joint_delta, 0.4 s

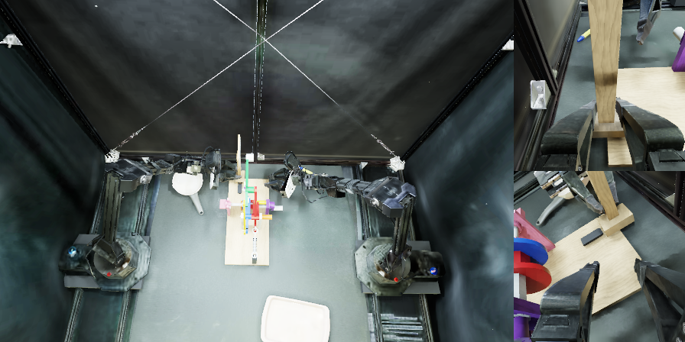R joints -51 22 31 -59 -40 56, 306 -54 71, 20 88 -43, 87 -36 -33, 33. L joints 60 35 20 73 -60 -34, 341 61 56, 0 -97 -26, -100 0 0, 18. Camera -218 11 1249, 43 -1 -90, 2 -100 2

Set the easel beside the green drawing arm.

R500500500500500500501 L501506498501498500482
